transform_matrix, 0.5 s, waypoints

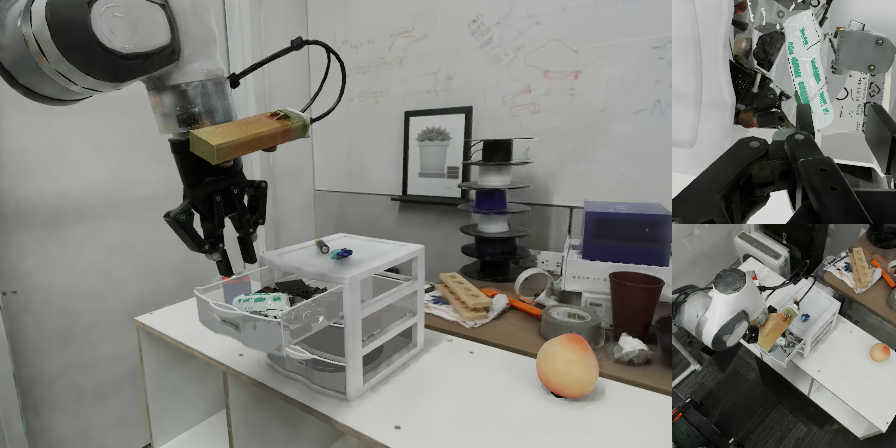R 538 22 195, 20 -1 -98, -98 -2 -20, 36. Camera 230 -414 339, 74 64 -19, 65 -76 -4
matrix: 0.015 -0.979 0.201 0.538 -1.000 -0.017 -0.008 0.022 0.011 -0.201 -0.979 0.195; gripper: 0.036

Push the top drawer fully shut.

matrix: 0.027 -0.967 0.255 0.432 -1.000 -0.025 0.008 -0.009 -0.001 -0.255 -0.967 0.181
